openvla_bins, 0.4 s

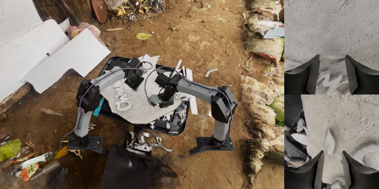R 143 65 959, -29 61 74, -46 -76 46, 34. L -57 -47 1030, 27 27 92, 73 57 -38, 49. Camera 961, -2 -46 -89

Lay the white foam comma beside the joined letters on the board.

134 94 117 128 131 149 124 124 121 109 128 127 129 185
